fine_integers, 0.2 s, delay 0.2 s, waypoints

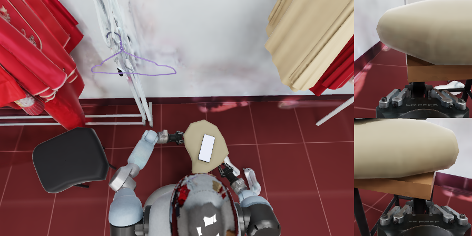R 305 -222 323, 82 41 -39, 45 -89 -1, 22. L 462 -64 313, 9 -91 -40, -99 -10 1, 22. Camera 52 47 1631, 39 -1 -92, -3 -100 0
30517,-22195,32257,-23607,-5486,-15573,2198,46214,-6413,31321,15948,-14303,10374,2190

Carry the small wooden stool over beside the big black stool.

31128,-22421,33348,-23488,-5372,-15888,0,46893,-6691,32395,15853,-14172,10714,0
